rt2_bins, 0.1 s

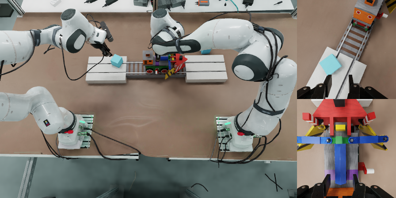R 421 -19 183, 0 0 -100, -100 0 0, 46. L 399 280 264, 13 -28 -95, -90 -44 0, 35. Camera -248 14 1157, 36 2 -93, 1 -100 -2

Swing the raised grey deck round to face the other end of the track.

0 128 128 126 128 128 128 121 128 128 128 128 128 128 155
